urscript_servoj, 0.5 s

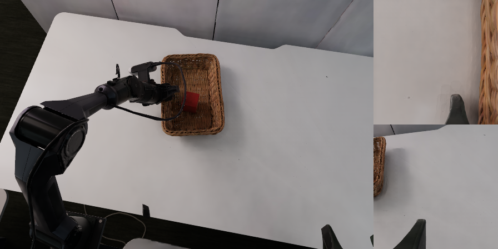R joints 10 -1 -31 -2 65 11, 106 -303 282, 85 11 -51, 3 -99 -16, 99. L joints -13 120 -69 -34 18 1, 443 168 51, 38 -27 -88, 21 -91 37, 53. Camera 86 25 833, 33 6 -94, 18 -98 0
servoj([0.1706, -0.0234, -0.5329, -0.0412, 1.1309, 0.1973]) # right
rq_move(0) # right
servoj([-0.2190, 2.1002, -1.1959, -0.5929, 0.3176, 0.0214]) # left
rq_move(119) # left

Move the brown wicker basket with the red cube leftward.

servoj([-0.2353, 2.1429, -1.2266, -0.6163, 0.2962, 0.0414]) # left
rq_move(227) # left
